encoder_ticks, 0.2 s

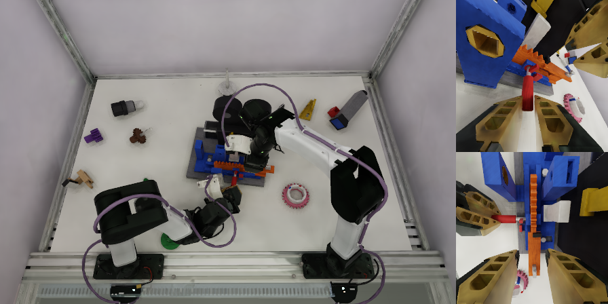R joints 36 104 83 -57 -8 -45, 296 -59 109, 7 24 -97, 99 -15 4, 37. L joints -68 103 26 47 -36 -59, 229 -2 43, 81 -42 -42, -12 -81 58, 16. Camera -159 -4 966, 49 2 -87, 0 -100 -2
2455,3232,2993,1400,1952,1539,37,1270,3225,2341,2581,1633,1375,16

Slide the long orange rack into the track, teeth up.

2455,3232,2993,1400,1952,1539,38,1278,3226,2348,2591,1620,1379,0
